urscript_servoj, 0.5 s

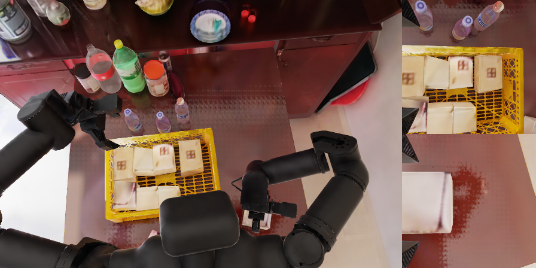R joints 98 -133 -58 -131 68 -67 54, 151 -235 69, -4 -16 -99, -96 28 0, 102. L joints 60 113 67 -114 39 39 -67, 433 238 332, 0 -34 -94, -100 0 0, 103. Camera 17 -20 1313, 37 -2 -93, -9 -100 -2
servoj([1.7088, -2.3153, -1.0184, -2.2836, 1.1910, -1.1697, 0.9383]) # right
rq_move(3) # right
servoj([1.0408, 1.9651, 1.1644, -1.9900, 0.6752, 0.6856, -1.1644]) # left
rq_move(0) # left

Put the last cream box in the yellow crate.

servoj([1.7475, -2.3304, -1.0128, -2.2468, 1.2487, -1.1574, 0.9060]) # right
rq_move(1) # right
rq_move(1) # left
